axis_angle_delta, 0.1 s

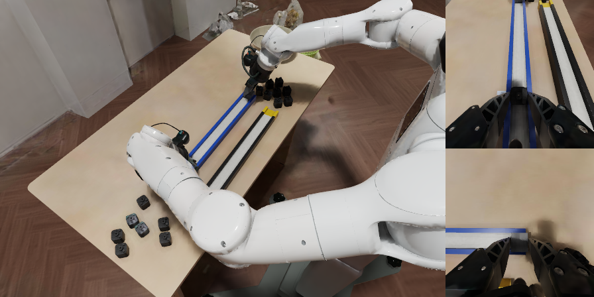R 571 -283 39, 37 3 -93, 7 -100 0, 33. L 532 134 45, 6 -52 -85, -100 -7 -3, 31. Camera 117 498 799, 37 -50 -78, -80 -60 0

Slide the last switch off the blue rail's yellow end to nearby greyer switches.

right gripper: 1.9
left position: -0.2 3.8 0.0; rotation: -0.16 -0.06 0.98 0.5; gripper: 0.0
